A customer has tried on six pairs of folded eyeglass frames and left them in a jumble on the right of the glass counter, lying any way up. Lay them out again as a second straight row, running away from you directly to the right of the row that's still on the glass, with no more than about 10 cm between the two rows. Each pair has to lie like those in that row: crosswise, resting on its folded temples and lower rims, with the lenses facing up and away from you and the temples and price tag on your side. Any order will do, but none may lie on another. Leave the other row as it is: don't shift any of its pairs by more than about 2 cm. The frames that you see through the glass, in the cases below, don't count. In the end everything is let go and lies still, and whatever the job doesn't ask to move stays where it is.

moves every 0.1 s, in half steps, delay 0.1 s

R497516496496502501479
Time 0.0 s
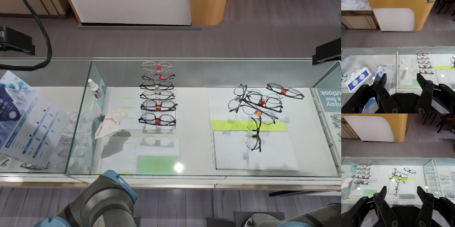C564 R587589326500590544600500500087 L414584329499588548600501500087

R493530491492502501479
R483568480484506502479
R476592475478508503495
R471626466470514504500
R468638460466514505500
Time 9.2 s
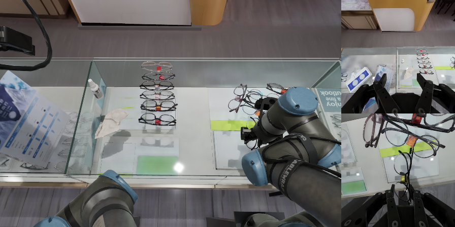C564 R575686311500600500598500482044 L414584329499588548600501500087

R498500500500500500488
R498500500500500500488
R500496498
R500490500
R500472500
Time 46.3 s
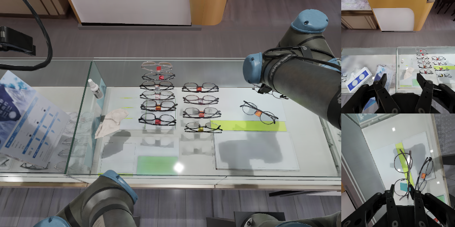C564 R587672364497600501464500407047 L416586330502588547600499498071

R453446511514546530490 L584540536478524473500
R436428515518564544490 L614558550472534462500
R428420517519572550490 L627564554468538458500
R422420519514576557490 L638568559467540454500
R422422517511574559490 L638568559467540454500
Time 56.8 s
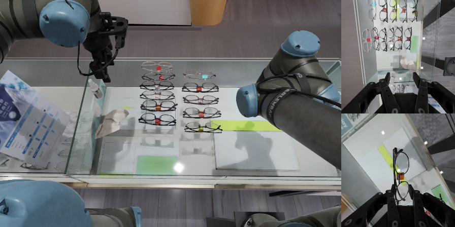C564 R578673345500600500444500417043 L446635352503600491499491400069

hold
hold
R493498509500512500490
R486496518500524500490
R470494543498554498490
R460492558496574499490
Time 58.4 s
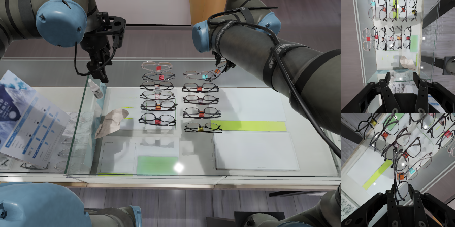C564 R548669390500600492446507584043 L446635352502600491499491400069

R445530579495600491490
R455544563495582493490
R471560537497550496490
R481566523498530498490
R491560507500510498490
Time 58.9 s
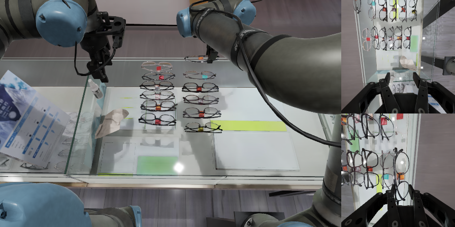C564 R540677403500599489499511599043 L446635352502600491499491400069

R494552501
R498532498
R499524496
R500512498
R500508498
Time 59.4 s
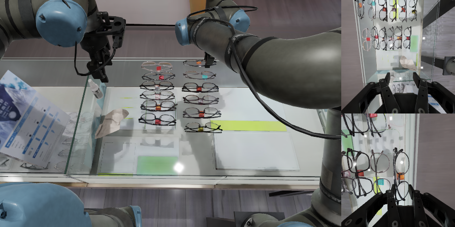C564 R539685404500599489502511599043 L446635352502600491499491400069

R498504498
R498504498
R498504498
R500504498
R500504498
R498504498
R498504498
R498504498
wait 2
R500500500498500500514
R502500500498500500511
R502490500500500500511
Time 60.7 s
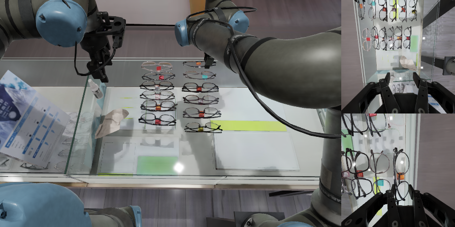C564 R538685403500599489502511599047 L446635352502600491499491400069

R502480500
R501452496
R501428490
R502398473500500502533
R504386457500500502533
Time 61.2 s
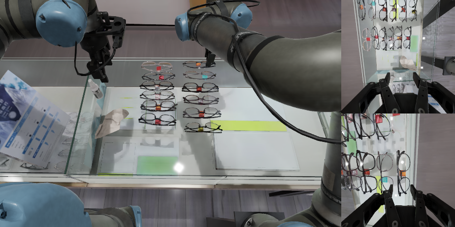C564 R539675401500599488502512599054 L446635352502600491499491400069

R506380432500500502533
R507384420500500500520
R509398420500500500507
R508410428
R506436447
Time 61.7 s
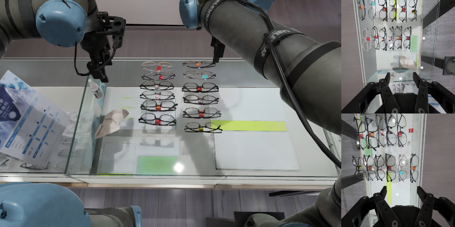C564 R541651386500599488502512599087 L446635352502600491499491400069

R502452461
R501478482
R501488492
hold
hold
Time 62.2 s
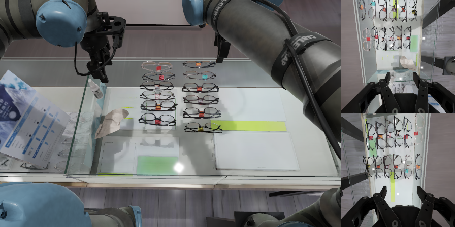C564 R541646381500599488502512599087 L446635352502600491499491400069

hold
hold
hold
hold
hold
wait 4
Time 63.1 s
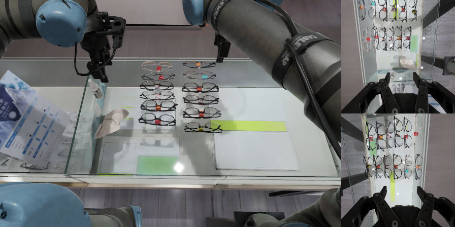C564 R541645381500599488502512599087 L446635352502600491499491400069

hold
hold
hold
hold
hold
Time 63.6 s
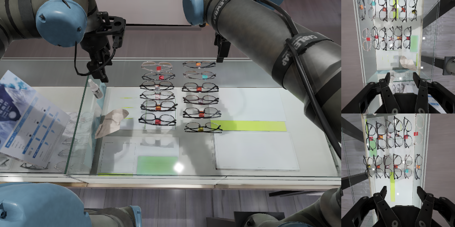C564 R541645381500599488502512599087 L446635352502600491499491400069

hold
hold
hold
hold
hold
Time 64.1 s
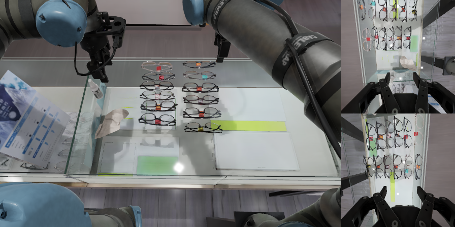C564 R541645381500599488502512599087 L446635352502600491499491400069

done
